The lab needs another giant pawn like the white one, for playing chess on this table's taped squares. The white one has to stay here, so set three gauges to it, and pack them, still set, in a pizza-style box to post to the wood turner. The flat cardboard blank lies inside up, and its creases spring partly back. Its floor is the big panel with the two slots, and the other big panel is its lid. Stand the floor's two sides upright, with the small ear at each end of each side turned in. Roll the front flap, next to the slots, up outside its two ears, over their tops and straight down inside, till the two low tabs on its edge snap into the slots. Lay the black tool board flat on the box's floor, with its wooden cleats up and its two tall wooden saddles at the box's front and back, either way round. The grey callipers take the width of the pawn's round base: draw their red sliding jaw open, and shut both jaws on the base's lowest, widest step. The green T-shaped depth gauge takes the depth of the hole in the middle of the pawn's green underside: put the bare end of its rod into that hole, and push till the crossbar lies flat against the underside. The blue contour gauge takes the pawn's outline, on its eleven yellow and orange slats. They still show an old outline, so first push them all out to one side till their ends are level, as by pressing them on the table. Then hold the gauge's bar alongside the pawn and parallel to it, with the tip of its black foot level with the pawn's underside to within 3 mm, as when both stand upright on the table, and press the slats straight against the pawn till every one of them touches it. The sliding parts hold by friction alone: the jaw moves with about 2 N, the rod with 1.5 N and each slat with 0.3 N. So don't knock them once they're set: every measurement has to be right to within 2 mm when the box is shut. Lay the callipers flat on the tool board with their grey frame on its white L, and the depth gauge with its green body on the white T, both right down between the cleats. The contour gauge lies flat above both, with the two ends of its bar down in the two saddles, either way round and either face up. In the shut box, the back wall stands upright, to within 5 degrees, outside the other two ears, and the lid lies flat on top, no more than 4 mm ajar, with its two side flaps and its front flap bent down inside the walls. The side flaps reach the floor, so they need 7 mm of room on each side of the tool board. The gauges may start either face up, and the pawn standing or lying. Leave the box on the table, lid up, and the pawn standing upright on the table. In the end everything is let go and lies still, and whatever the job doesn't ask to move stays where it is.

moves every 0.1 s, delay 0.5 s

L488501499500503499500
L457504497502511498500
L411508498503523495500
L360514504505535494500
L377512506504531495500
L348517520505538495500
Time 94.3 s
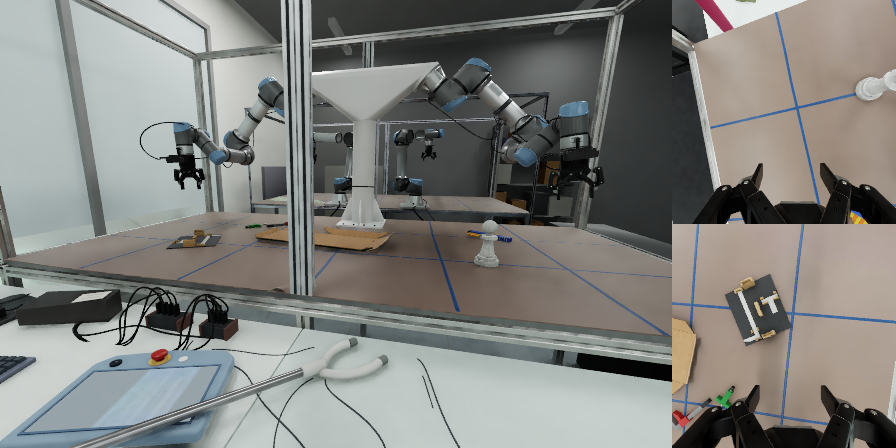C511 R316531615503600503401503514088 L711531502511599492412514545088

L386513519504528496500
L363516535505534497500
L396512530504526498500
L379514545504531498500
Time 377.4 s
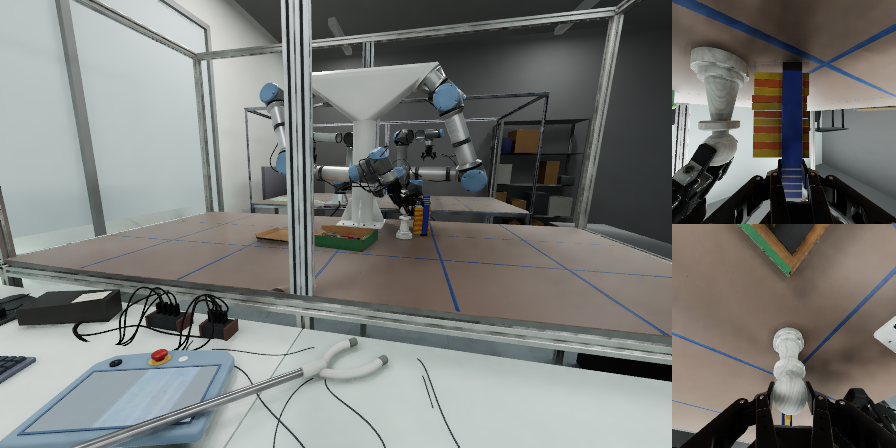C511 R584555591548586516469499595049 L610544596528506404596501528031

L500498500
L500497500
L500497500
L500498500
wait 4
L500501501500500501490
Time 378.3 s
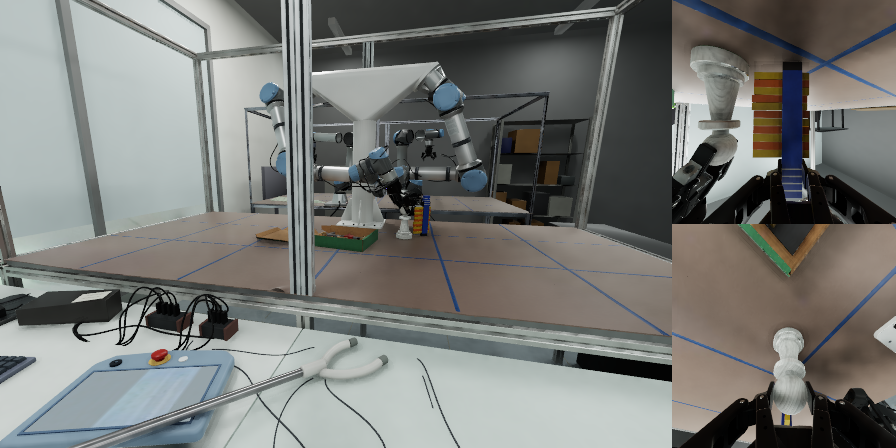C511 R584555591548586516469499595049 L610544596528506404596501528031

L496501500
L493501499
L493501499
L491501498
L490500497
L491500497
L491500497
L491500497
L491500497
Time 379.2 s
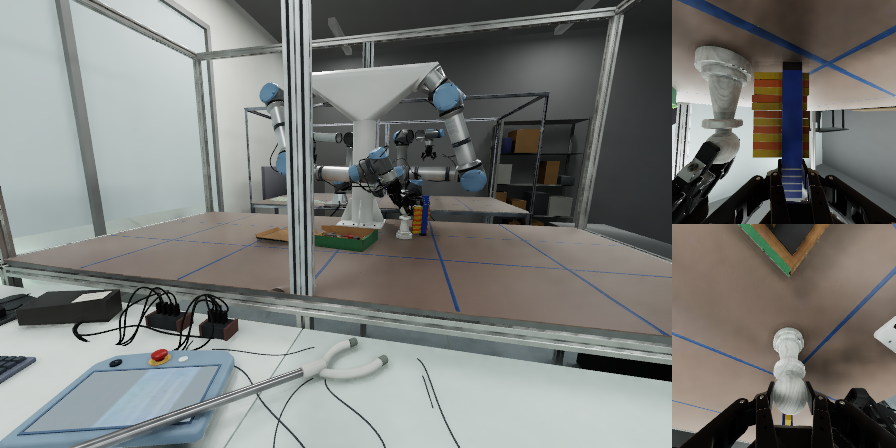C511 R584555591548586516469499595049 L609544596527506404596501527031

L492500497
L493500498
L493500498
L493501498
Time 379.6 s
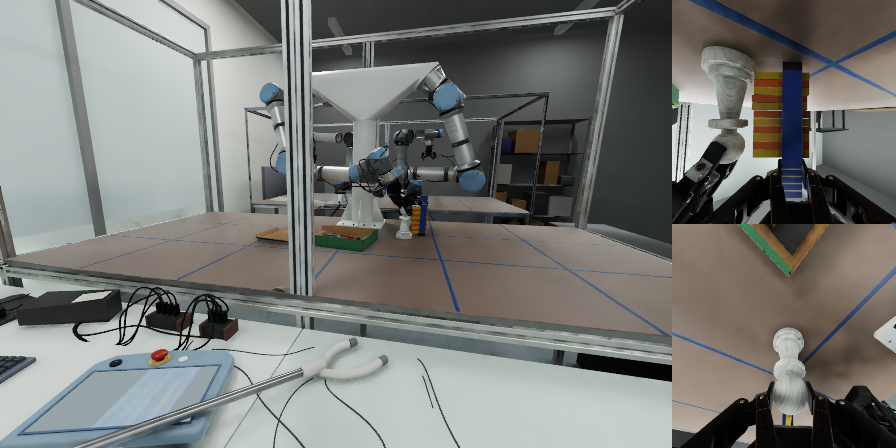C511 R584555591548586516469499595049 L607544596527507404596501527031

L494501498
L494501498
L495500498
L496500498
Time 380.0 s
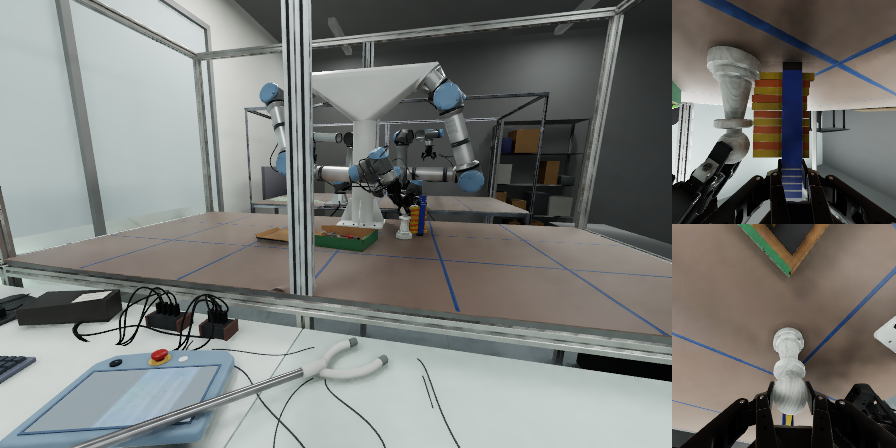C511 R584555591548586516469499595049 L605544595527506404596501527031

L496500498
L496500498
L496500498
L496500498
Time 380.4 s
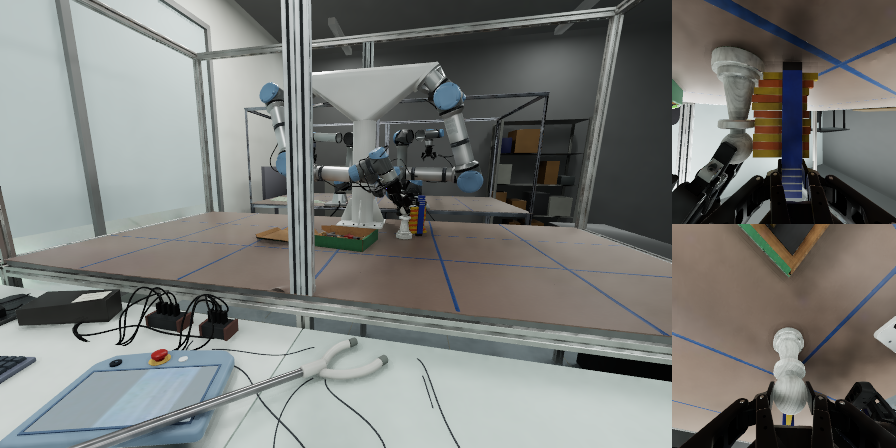C511 R584555591548586516469499595049 L604544595527506404596501528031

L495500498
L495500498
L495500498
L495500498
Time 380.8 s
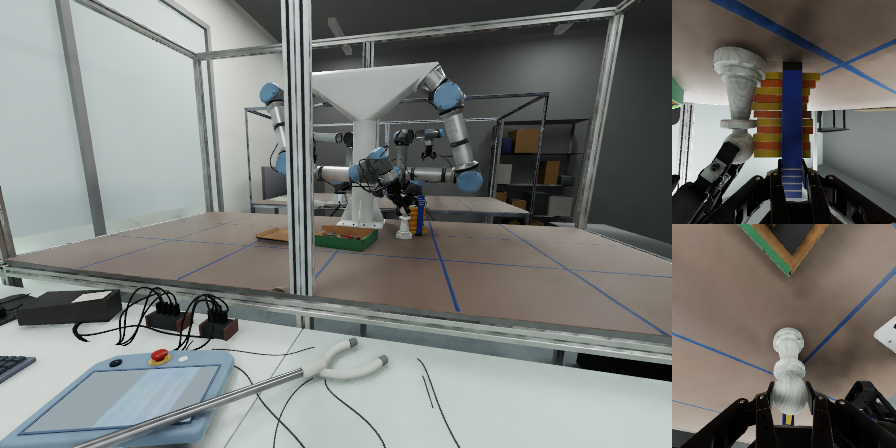C511 R584555591548586516469499595049 L603544595527506404596501528031

L496500498
L496501498
L496501499
L497501499
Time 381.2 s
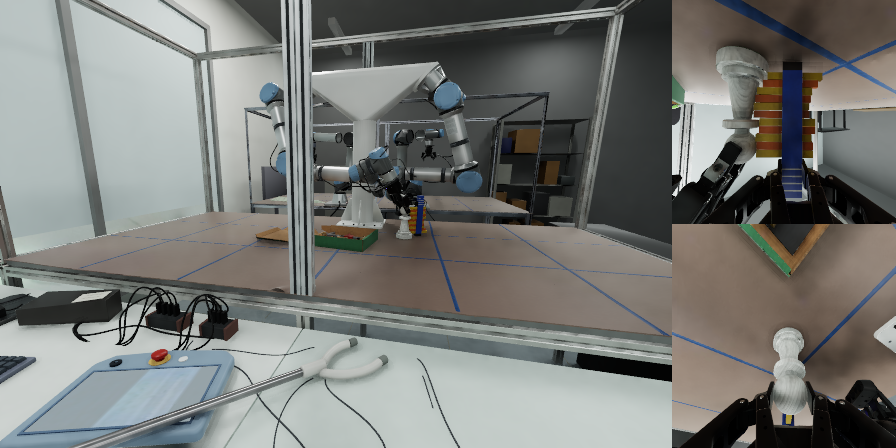C511 R584555591548586516469499595049 L602544594527506404596501528031

L497500499
L498500499
hold
hold
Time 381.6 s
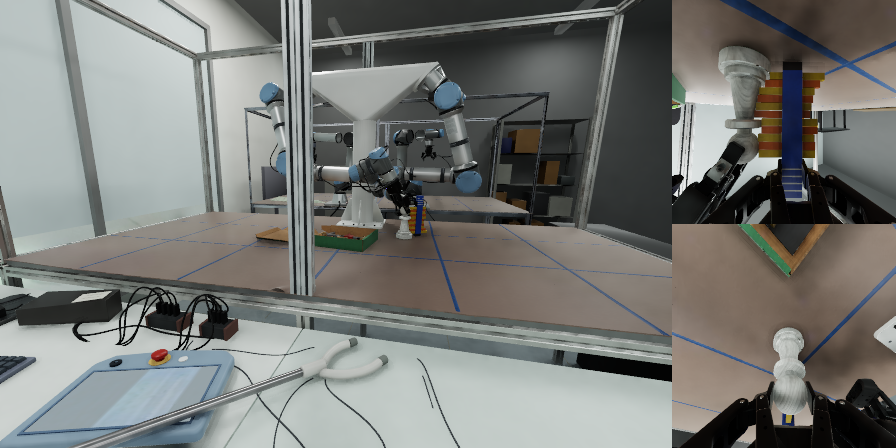C511 R584555591548586516469499595049 L602544594527506404596501528031

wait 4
L499500500
hold
L498500500
L497500500500501499490
L496500499
L496500499
L497500499
hold
hold
hold
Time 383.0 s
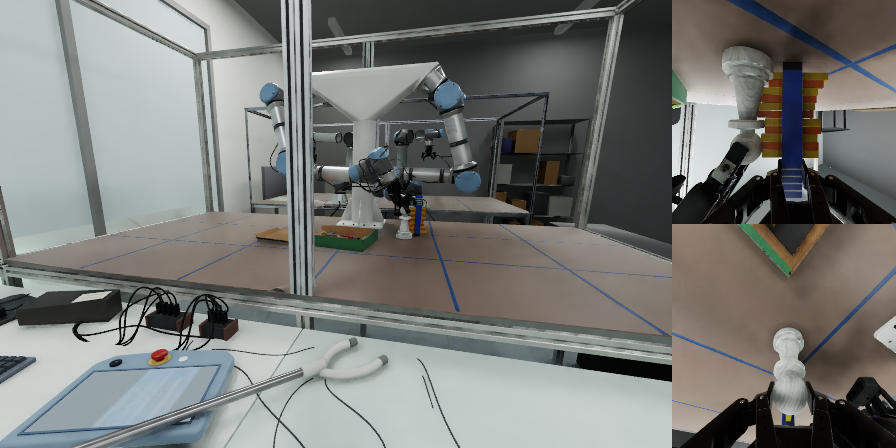C511 R584555591548586516469499595049 L600544594527506404596501528031

hold
L503500501
L506500502
L510500503
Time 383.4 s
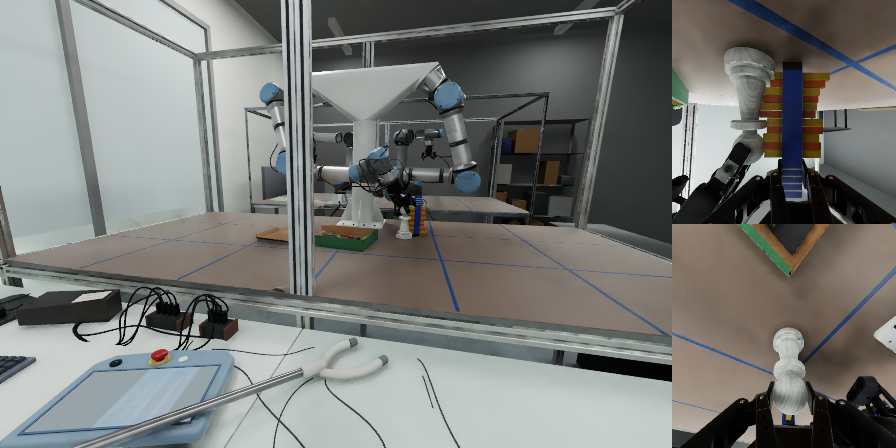C511 R584555591548586516469499595049 L600544593527506404596501527031

L512500504
L514500504
L514500504
L516498504
L518496505
L519495505
L520494506
L518494505
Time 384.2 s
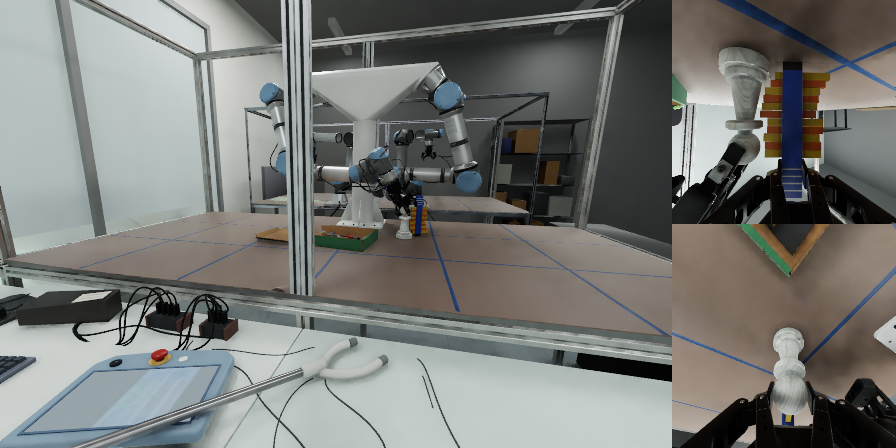C511 R584555591548586516469499595049 L602544594527506404596501527031

L523480507
L527466508
L523468507
L517475505
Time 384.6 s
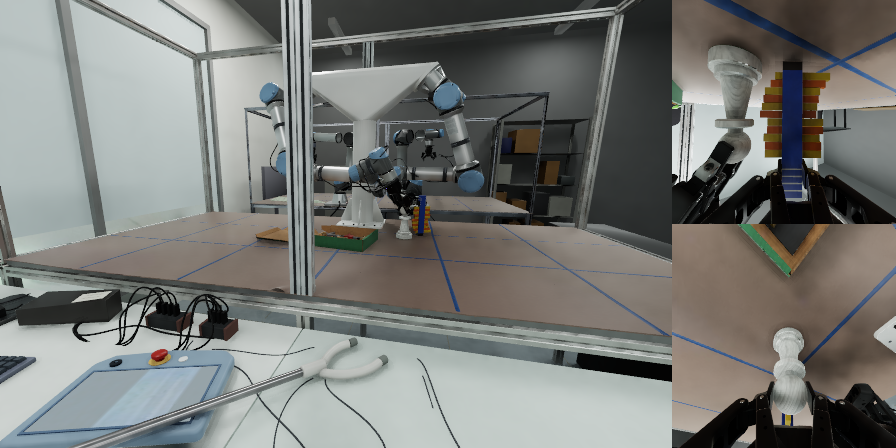C511 R584555591548586516469499595049 L606543595527506404596501527031

L511485503
L506492501
L503497501
hold
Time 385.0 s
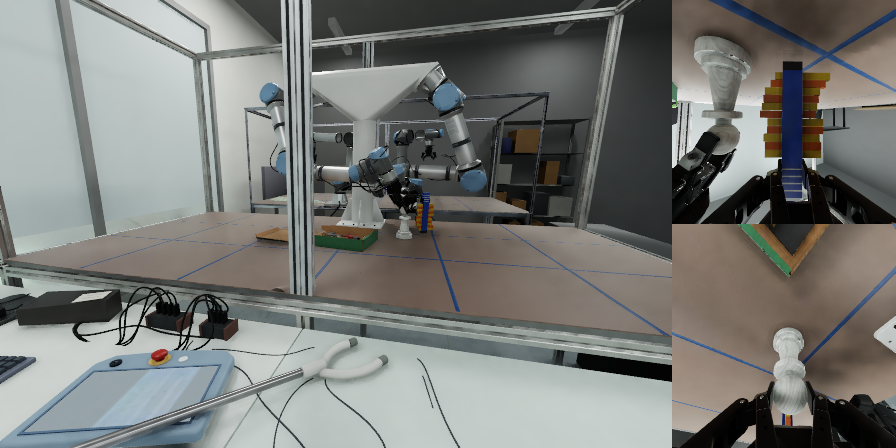C511 R584555591548586516469499595049 L610539596527506404596501527031

L499502500
L499503500
L498503500
L498503499
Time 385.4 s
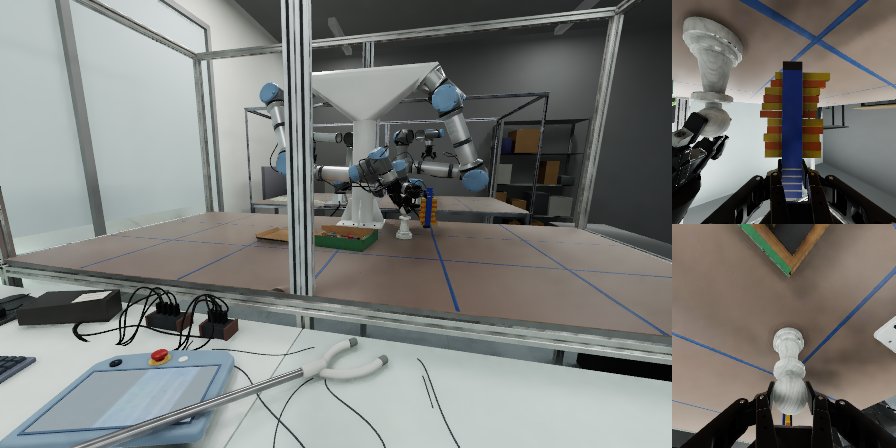C511 R584555591548586516469499595049 L614534597527506404596501527031

L499502499
hold
hold
hold
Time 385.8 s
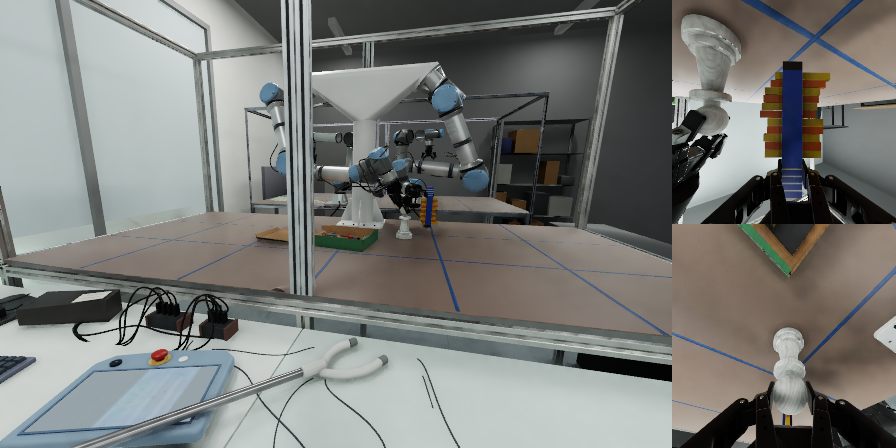C511 R584555591548586516469499595049 L614534598527506404596501527031

hold
hold
R500501500500500501527
R500501500500500501527
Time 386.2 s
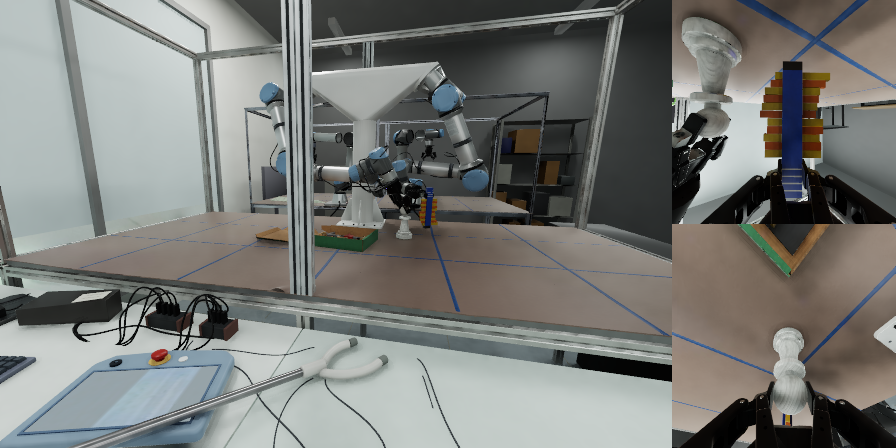C511 R584555591548586516469499595049 L614534597527506404596501527031

R500501500500500501527
R500501500500500501527
R500501500500500500526
R501499500500500500510
hold
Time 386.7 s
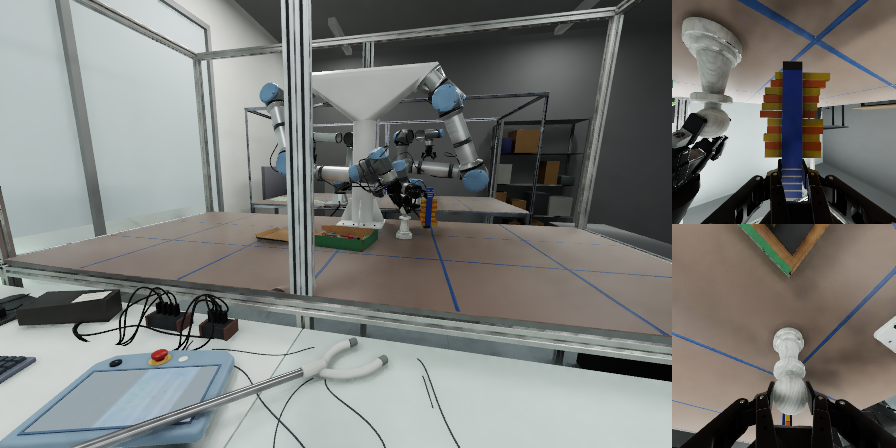C511 R584555591548586516469499595049 L614534597527506404596501527031

hold
hold
hold
hold
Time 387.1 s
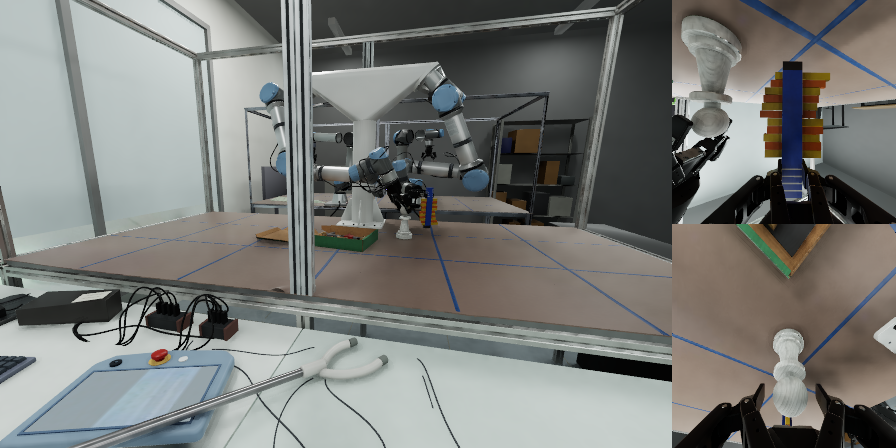C511 R584555591547587516469499595076 L614534597527506404596501527031

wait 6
R493488498
R485475495
R479462493
R472455490
R476463492
R482474494
R488485496
R493493498
R495497498
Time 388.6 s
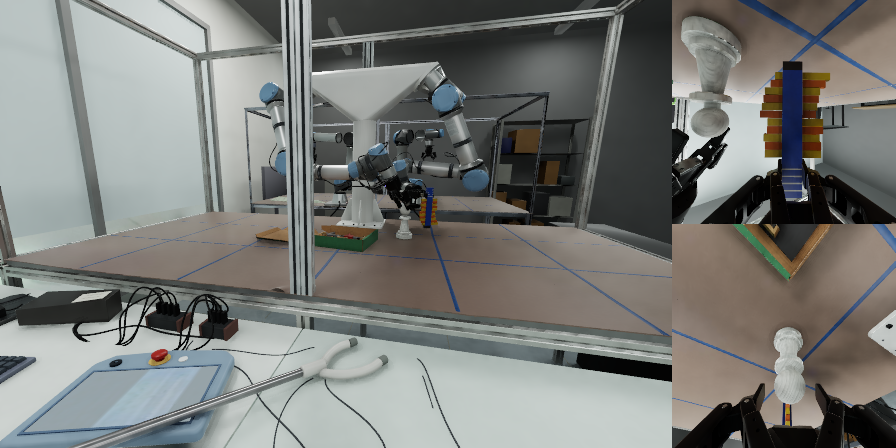C511 R582550591547587516469499595076 L614534597527506404596501527031

R497499499
R498501499
hold
hold
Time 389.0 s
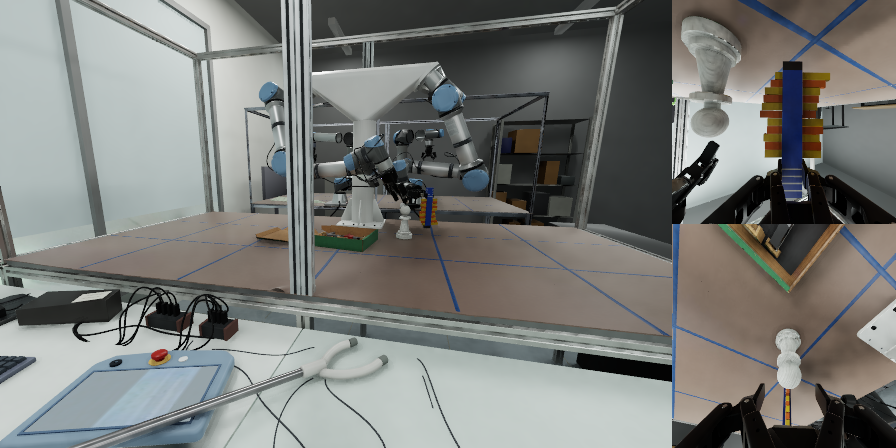C511 R578542589547587516469499595076 L614534597527506404596501527031

hold
hold
hold
hold
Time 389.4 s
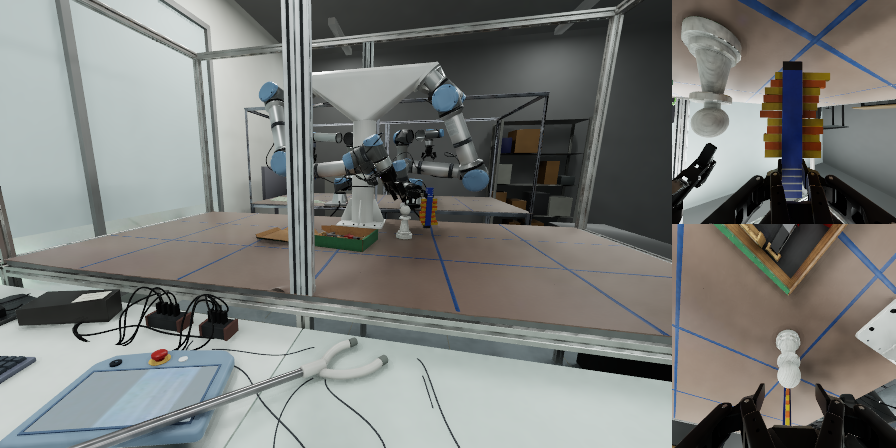C511 R577542589547587516469499595076 L614534597527506404596501527031

hold
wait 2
R501499501
R501499501
hold
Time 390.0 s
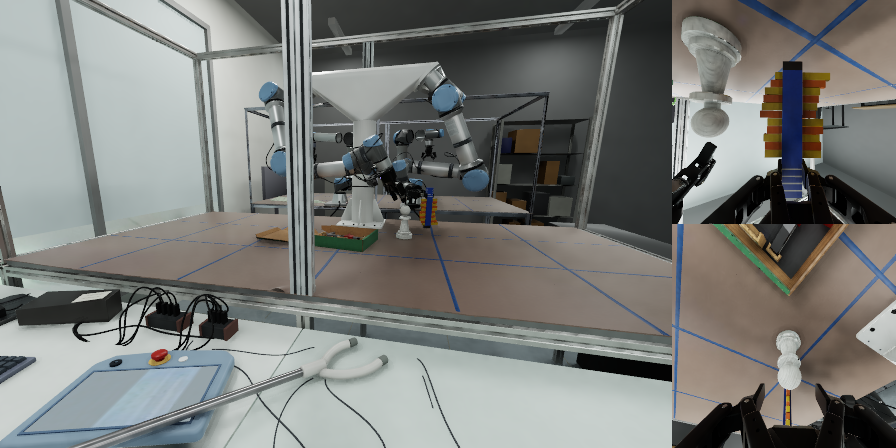C511 R577542589547587516469499595076 L614534597527506404596501527031

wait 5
R477504484499502502500
R416514447497509510500
R328521402495519519500
R337521409495518518500
R368515430496515514500
R318507421496521518500
R357504442497517514500
R385502455498513512500
R334494448497519516500
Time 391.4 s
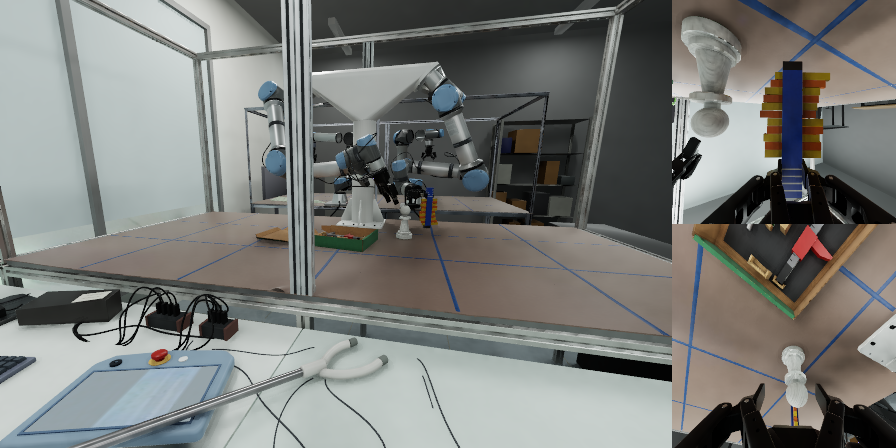C511 R561545578542590512475499597076 L614534597527506404596501527031

R368494462498515512500
R393494470498512510500
R364488471498516512500
R396490480499513509500
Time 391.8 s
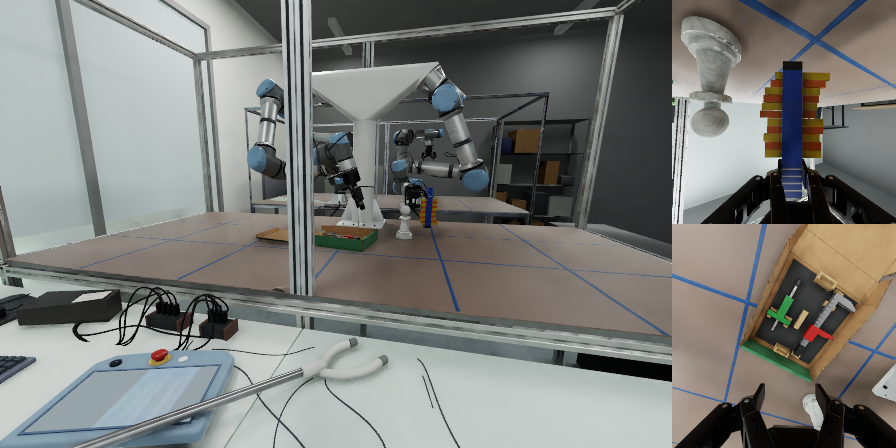C511 R524547559531595503490500599076 L614534597527506404596501527031

R392488482499513509500
R422491489499510506500
R447494494499507504500
R468497497500504503500
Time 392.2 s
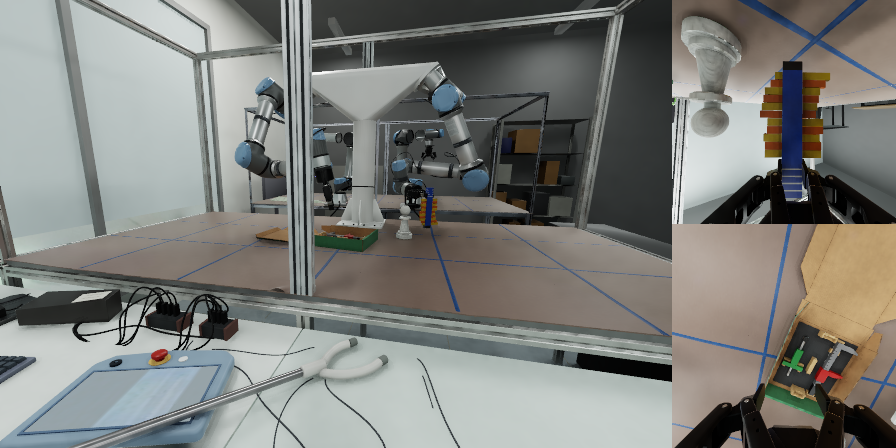C511 R493546549521598498502502600076 L614534597527506404596501527031

R482499498
R489500499
R493501499
R495501499
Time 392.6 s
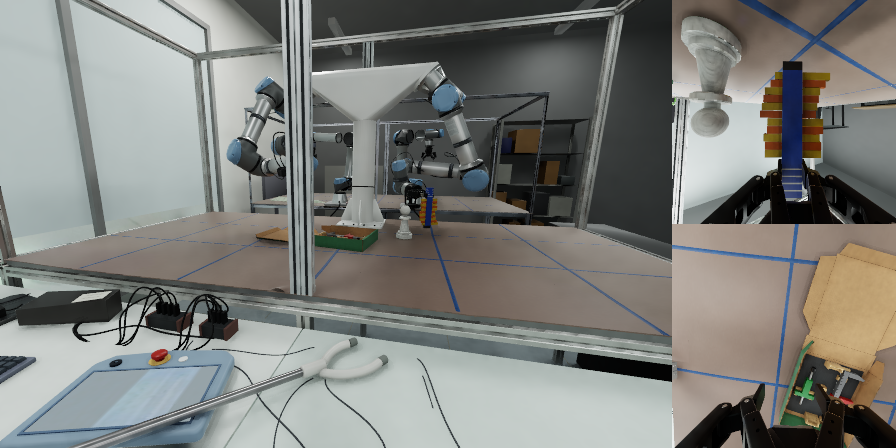C511 R470543544514599495512504599076 L614534597527506404596501527031

R497501500
hold
hold
hold
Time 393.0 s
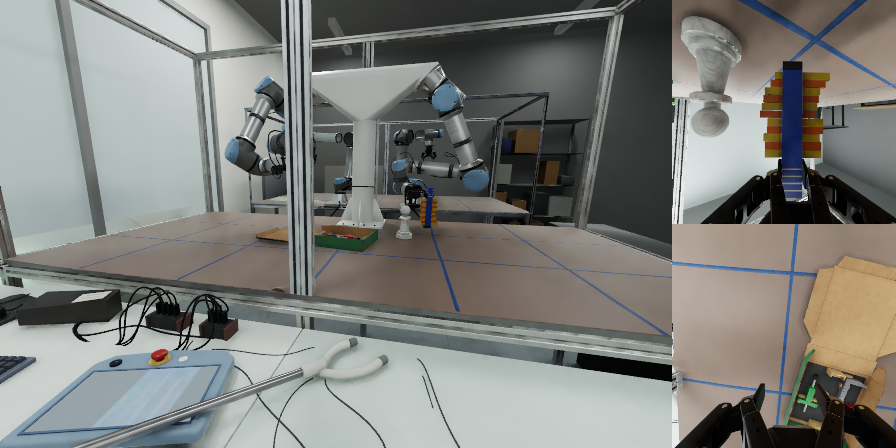C511 R465542543512599494514504599076 L614534597527506404596501527031

hold
hold
L495489488
L487462461
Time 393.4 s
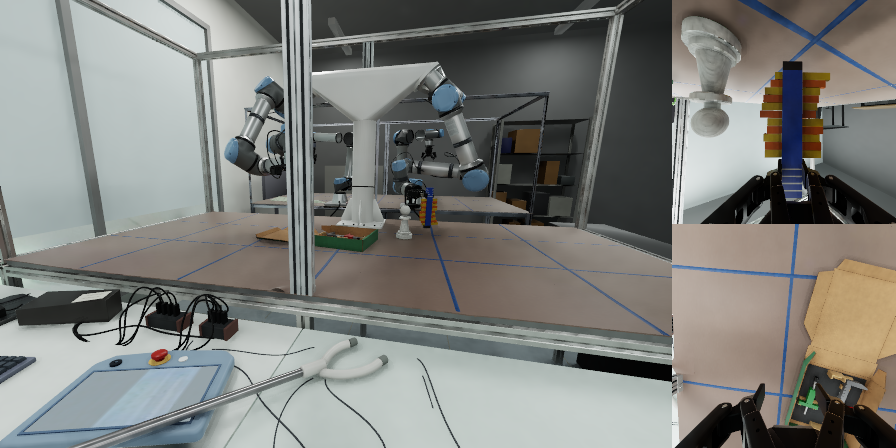C511 R463542543511599494514504599076 L614534597527506404596501527031

L481434435
L482426429
L487439443
L493459463
L497477480
L499489490
L499495495
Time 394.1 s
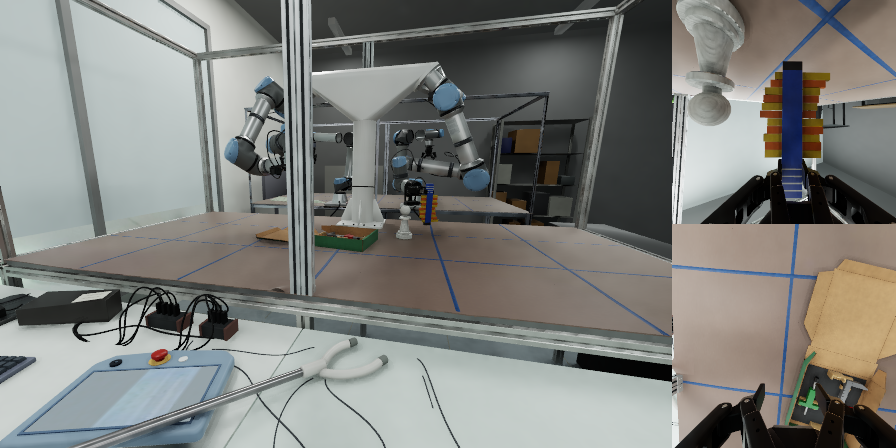C511 R463542543511599494514504599076 L612527590527506404596501527031

L500497498
hold
hold
hold
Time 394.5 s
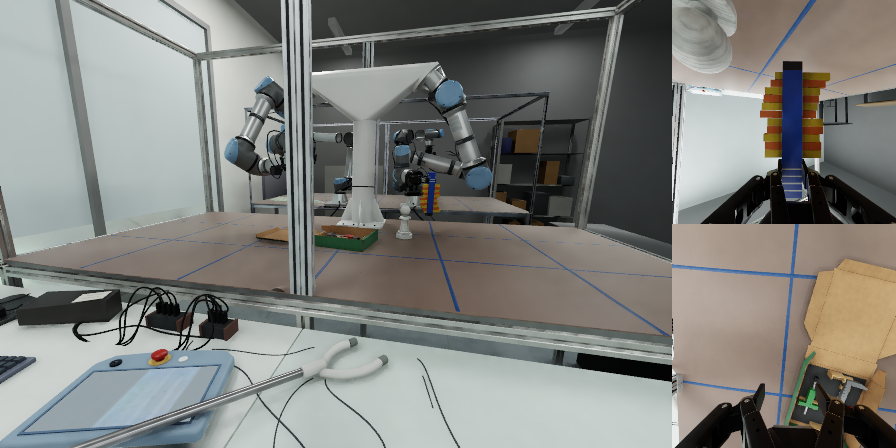C511 R464542543511599494514504599076 L609515579527506404596501527031

hold
hold
L502501498500497500490
L506500491500489501490
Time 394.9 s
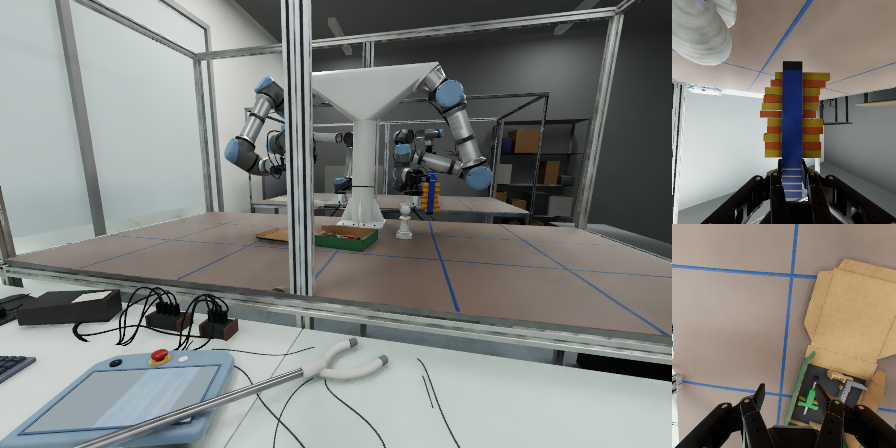C511 R464543543511599494514504599076 L609514578527506404596501527031

L513500481501478504490
L517500471502466507490
L516502463506456512490
L509506457510449517490
L494508452516448523490
L477508447520452529490
L459505442523459533490
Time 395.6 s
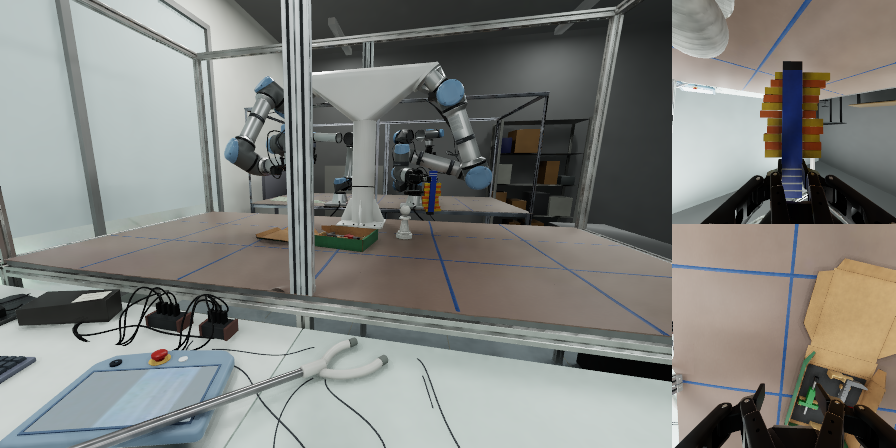C511 R464542543511599494514504599076 L611514576534507406594502535031

L448499440522469535490
L445493443519478532490
L452490454514486526490
L466491468509492518490
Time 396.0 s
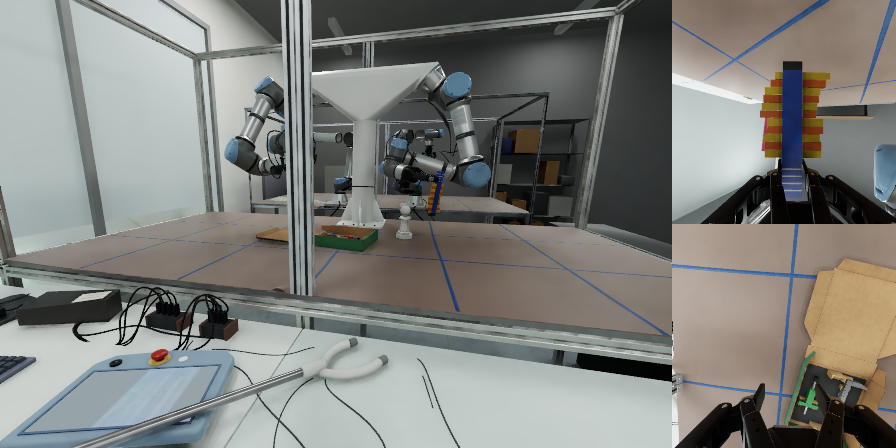C511 R464542543511599494514504599076 L614515566567518428572508569031

L479493480505496511490
L488496489503498506490
L494498494501500503490
L497499497
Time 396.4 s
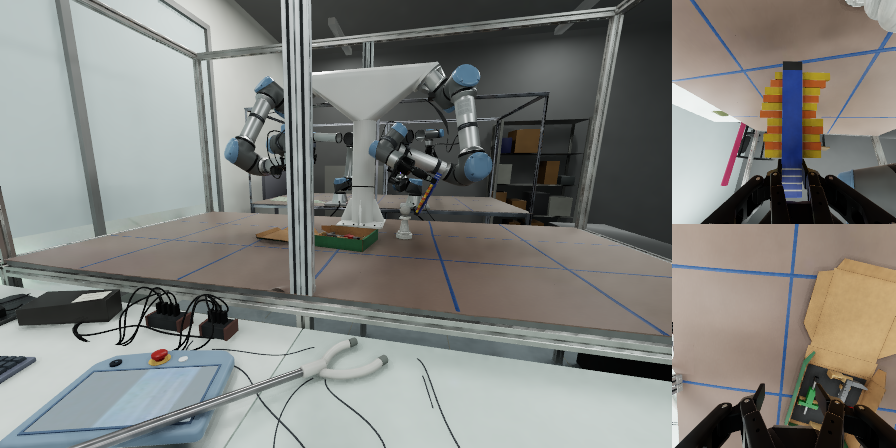C511 R464542543511599494514504599076 L605516553576548456545511589031

L498499498
hold
hold
hold
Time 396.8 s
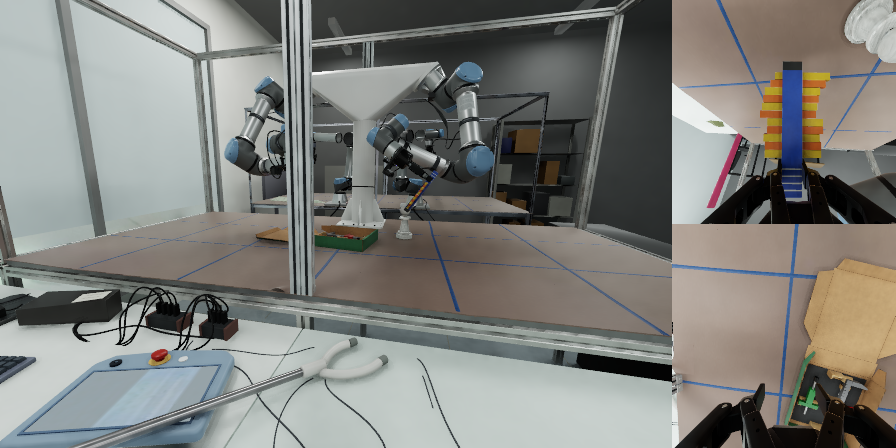C511 R464542543511599494514504599076 L598514547571559463539510591031

L498502500501500501490
L491509501502499503490
L480520502503499507490
L467534503505498511490
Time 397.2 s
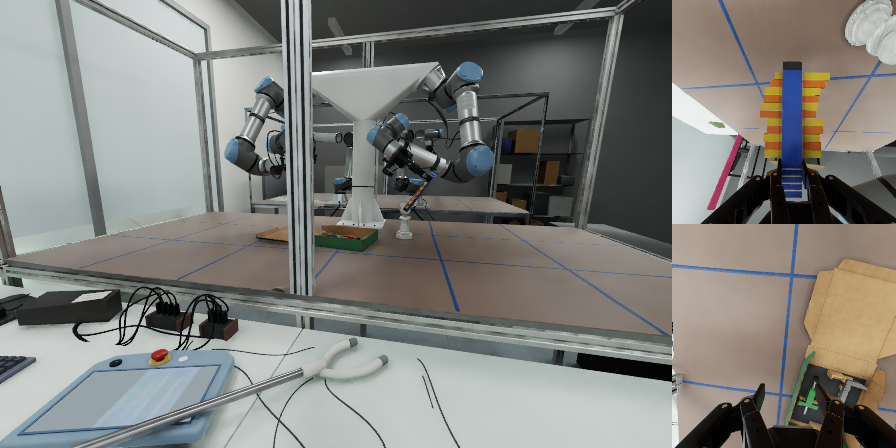C511 R464542543511599494514504599076 L598514546571560463539511591031

L453546504507498516490
L439557506509498520490
L426565508511498524490
L415570510513498527490
L407572513514499530490
L401571515516500531490
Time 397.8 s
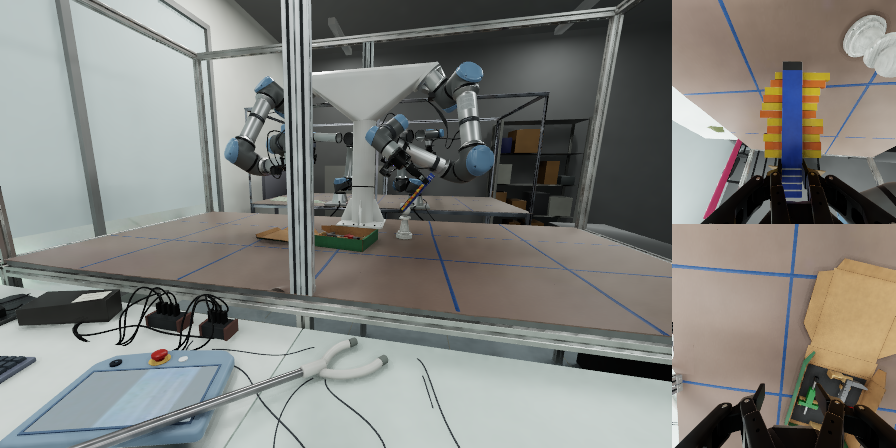C511 R464542543511599494514504599076 L593518547567565464538511592031

L399567518517501532490
L399561520518503531490
L403554522518504531490
L409546523517505529490
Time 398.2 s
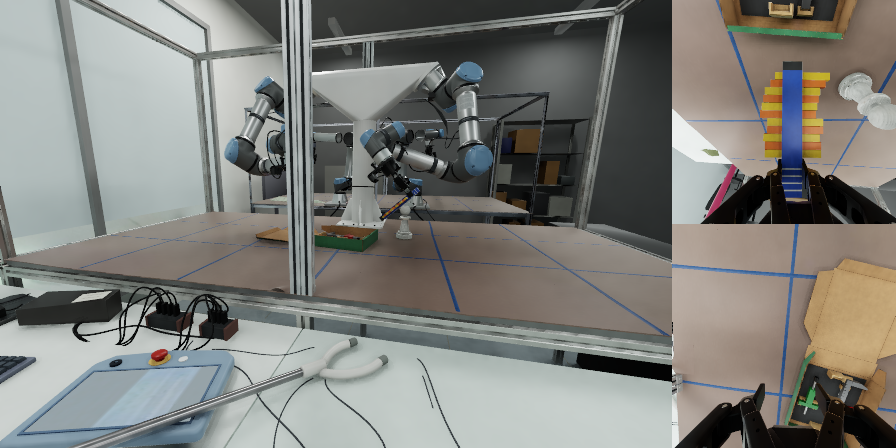C511 R464542543511599494514504599076 L576533548554579471535510593031

L417539523516505527490
L427531522515506524490
L439524520513506520490
L452518518511505516490
